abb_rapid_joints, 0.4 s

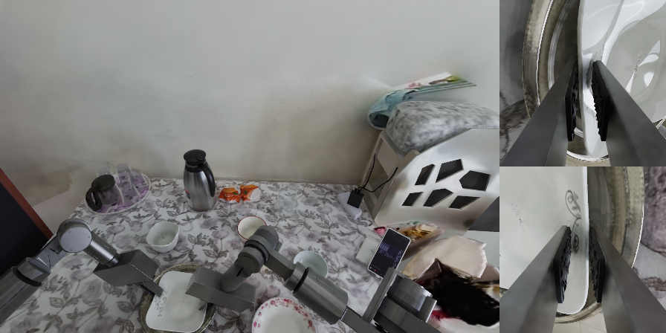R joints 142 -104 -145 -65 45 81 66, 369 133 33, 7 43 -90, -12 -89 -43, 13. L joints -103 -68 120 -108 -53 92 -32, 409 291 36, -8 -49 -87, -12 -86 50, 10. Torso joints 257. Base. Camera 56 1 798, 80 0 -61, 0 -100 0
T_ROB_R: MoveAbsJ [142.0,-103.7,-144.8,-64.7,45.4,81.4,66.3], vmax, fine, tool0;
T_ROB_R: g_MoveTo 12.9;
T_ROB_L: MoveAbsJ [-102.7,-67.7,120.3,-107.7,-53.1,91.6,-31.6], vmax, fine, tool0;
T_ROB_L: g_MoveTo 9.9;
Set_torso [257.0];
Set_base [0.0,0.0,0.0];

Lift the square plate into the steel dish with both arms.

T_ROB_R: MoveAbsJ [141.9,-103.7,-145.4,-64.4,44.5,80.1,66.0], vmax, fine, tool0;
T_ROB_R: g_MoveTo 6.8;
T_ROB_L: MoveAbsJ [-102.2,-67.6,119.9,-107.2,-52.6,90.4,-30.3], vmax, fine, tool0;
T_ROB_L: g_MoveTo 3.4;
Set_base [-0.2,0.2,0.0];
